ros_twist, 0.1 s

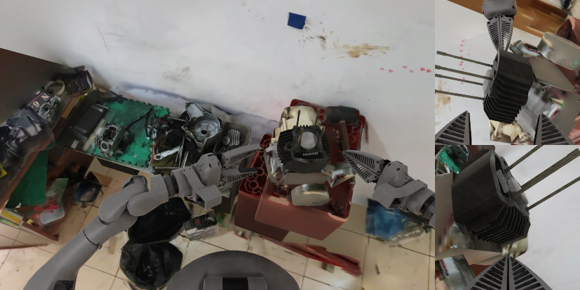R 502 -313 403, 75 57 -34, 52 -18 84, 0. L 474 -38 416, 41 -89 -21, -34 6 -94, 80. Camera 57 55 1296, 47 1 -88, 1 -100 -1

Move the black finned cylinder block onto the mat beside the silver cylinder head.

right_twist: {linear: {x: 0.009, y: 0.016, z: -0.009}, angular: {x: -0.05, y: -0.08, z: 0.07}}
right_gripper: {position: 0.000}
left_twist: {linear: {x: 0.011, y: -0.024, z: 0.013}, angular: {x: 0.09, y: -0.06, z: -0.05}}
left_gripper: {position: 0.082}
